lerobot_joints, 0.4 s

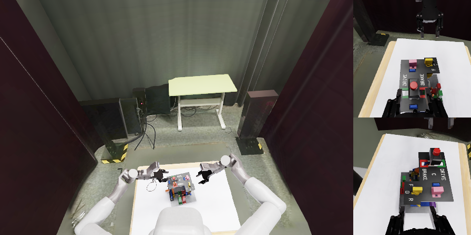R joints 68 57 -82 -80 37 -1 70, 421 -161 267, -12 71 -70, 99 16 0, 44. L joints -47 52 59 -93 -41 15 -49, 450 63 295, 14 -86 -50, -99 -15 -1, 43. Camera -55 -9 1386, 71 -2 -71, -6 -100 -3
{"right_j1.pos": 68.4, "right_j2.pos": 56.5, "right_j3.pos": -82.4, "right_j4.pos": -79.8, "right_j5.pos": 37.3, "right_j6.pos": -0.9, "right_j7.pos": 70.4, "right_grip.pos": 63, "left_j1.pos": -46.7, "left_j2.pos": 52.5, "left_j3.pos": 59.3, "left_j4.pos": -93.2, "left_j5.pos": -41.3, "left_j6.pos": 15.2, "left_j7.pos": -48.8, "left_grip.pos": 61}

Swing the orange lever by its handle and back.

{"right_j1.pos": 68.8, "right_j2.pos": 56.5, "right_j3.pos": -82.9, "right_j4.pos": -79.7, "right_j5.pos": 37.6, "right_j6.pos": -1.1, "right_j7.pos": 70.2, "right_grip.pos": 64, "left_j1.pos": -46.5, "left_j2.pos": 52.6, "left_j3.pos": 59.4, "left_j4.pos": -93.1, "left_j5.pos": -41.3, "left_j6.pos": 15.2, "left_j7.pos": -48.9, "left_grip.pos": 60}
